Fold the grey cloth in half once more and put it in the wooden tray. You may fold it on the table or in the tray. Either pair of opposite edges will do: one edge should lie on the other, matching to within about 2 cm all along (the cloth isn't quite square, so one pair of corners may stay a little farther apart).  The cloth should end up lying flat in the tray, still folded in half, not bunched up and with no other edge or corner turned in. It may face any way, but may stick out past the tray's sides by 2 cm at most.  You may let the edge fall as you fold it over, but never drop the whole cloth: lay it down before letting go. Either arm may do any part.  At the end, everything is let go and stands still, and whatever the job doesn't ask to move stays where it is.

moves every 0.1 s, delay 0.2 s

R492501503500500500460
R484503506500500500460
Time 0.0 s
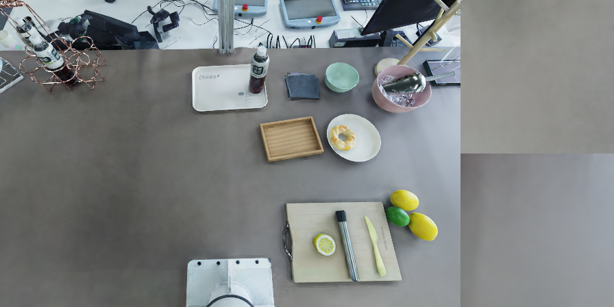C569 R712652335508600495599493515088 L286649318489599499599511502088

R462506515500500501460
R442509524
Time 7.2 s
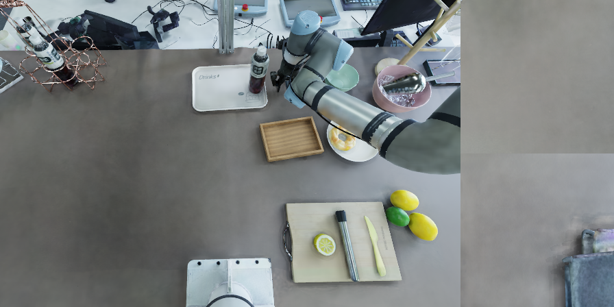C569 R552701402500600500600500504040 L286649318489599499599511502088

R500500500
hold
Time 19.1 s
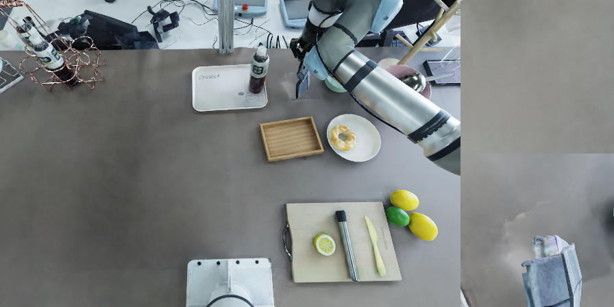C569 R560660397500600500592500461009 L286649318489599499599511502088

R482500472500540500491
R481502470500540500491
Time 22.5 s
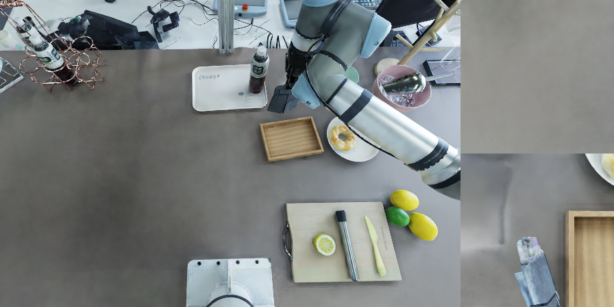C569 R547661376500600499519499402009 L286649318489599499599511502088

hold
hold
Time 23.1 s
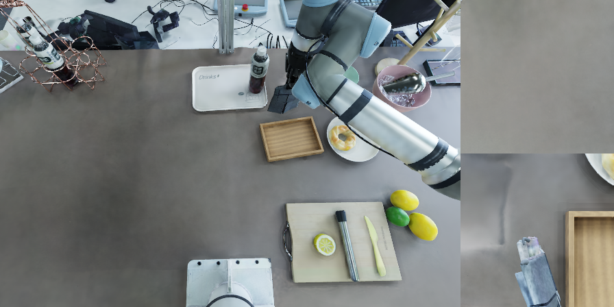C569 R547661376500600499519499402009 L286649318489599499599511502088

hold
hold
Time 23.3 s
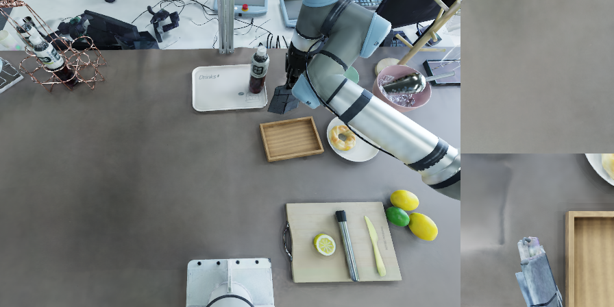C569 R547661376500600499519499402009 L286649318489599499599511502088

hold
hold
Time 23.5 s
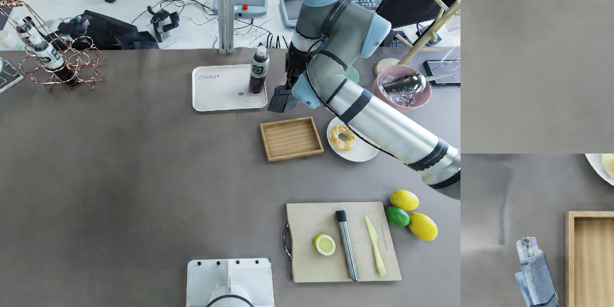C569 R547661376500600499519499402009 L286649318489599499599511502088

hold
hold
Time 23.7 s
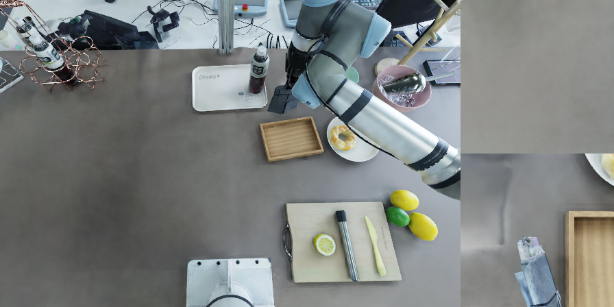C569 R547661376500600499519499402009 L286649318489599499599511502088

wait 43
R500505498
R501509496
R501520491
R503530486500501500491
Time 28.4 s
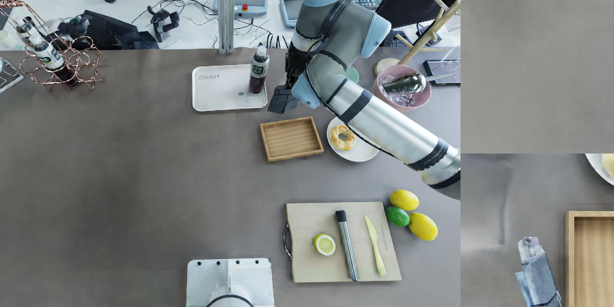C569 R547661376500600500519500402009 L286649318489599499599511502088

R505533474
R507532463
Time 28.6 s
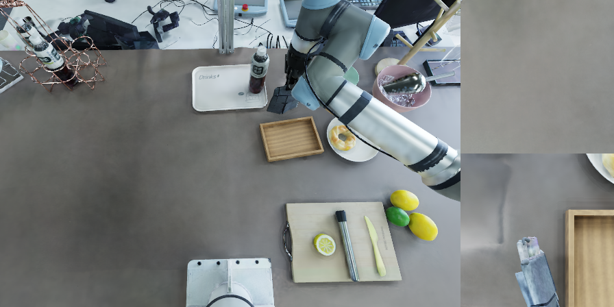C569 R547665374500600500519500402009 L286649318489599499599511502088

R508525453
R509519445
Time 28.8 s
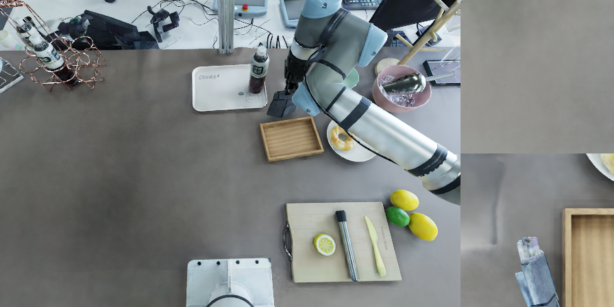C569 R547668372500600500519500402009 L286649318489599499599511502088

R510514441
R511512439
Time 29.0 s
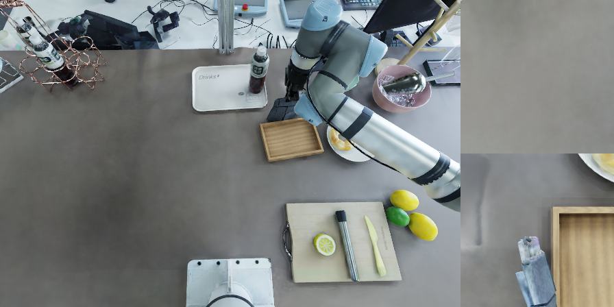C569 R548671366500600500518500402009 L286649318489599499599511502088

R511513439
R511515440
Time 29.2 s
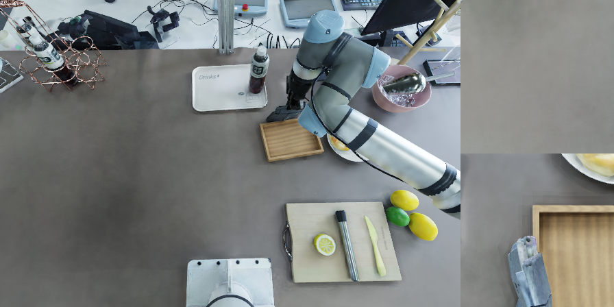C569 R550672359500600500518500402009 L286649318489599499599511502088

R510519443
R510522446
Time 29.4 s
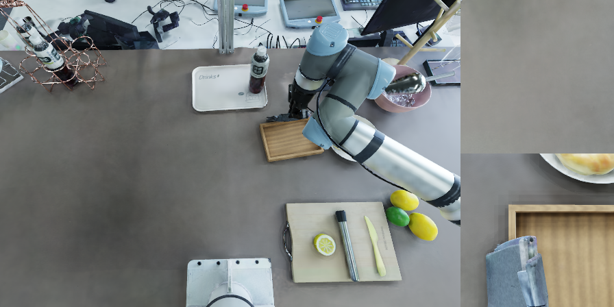C569 R551674352500600500518500402009 L286649318489599499599511502088

R509526452
R508530457
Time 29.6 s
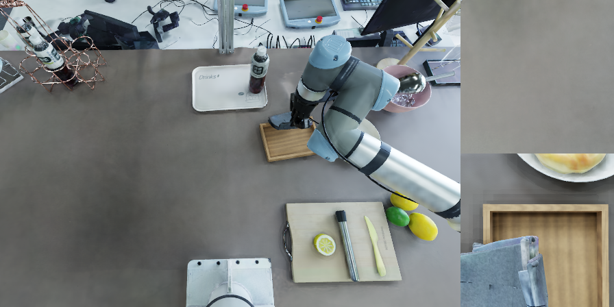C569 R553677343500600500518500402009 L286649318489599499599511502088

R507532464
R506534469
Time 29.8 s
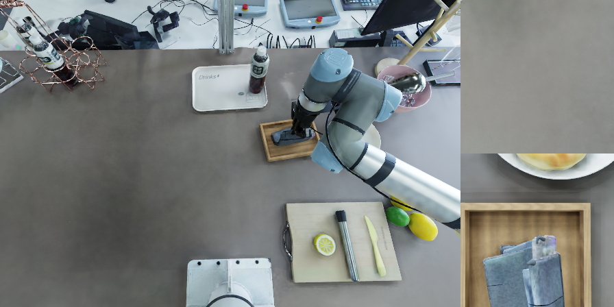C569 R553679339500600500518500402009 L286649318489599499599511502088

R505529476
R504524481
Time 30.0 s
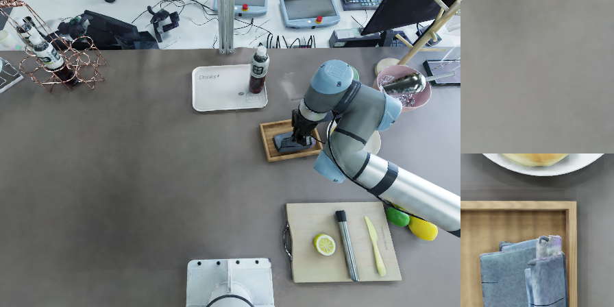C569 R554683335500600500518500402009 L286649318489599499599511502088

R502514491
R501507499
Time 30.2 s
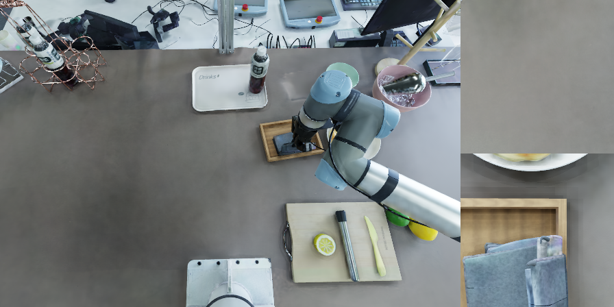C569 R555686332500600500518500402009 L286649318489599499599511502088

R500498512
R498492522
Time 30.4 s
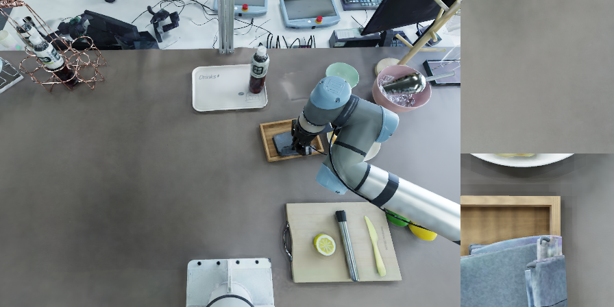C569 R555688331500600500518500402009 L286649318489599499599511502088

R496490535
R495491544
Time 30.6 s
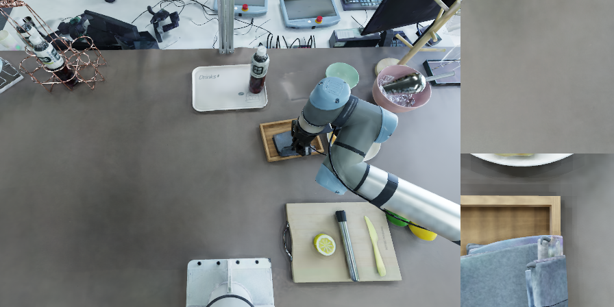C569 R554688332500600500518500402009 L286649318489599499599511502088

R494497547
R494503547
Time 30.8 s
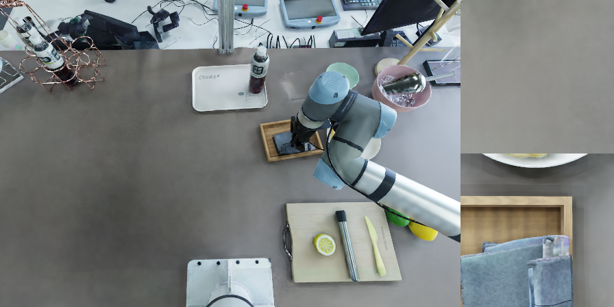C569 R554686337500600500518500402009 L286649318489599499599511502088

R494511544
R495516540
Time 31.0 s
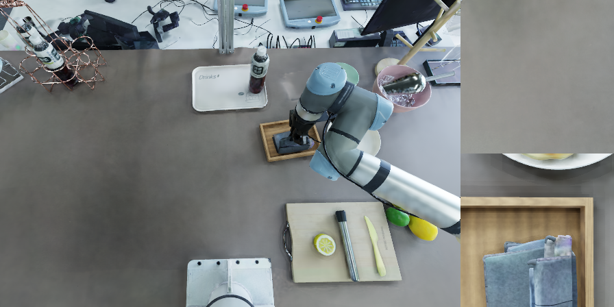C569 R553686342500600500518500402009 L286649318489599499599511502088

R496519532
R498521525
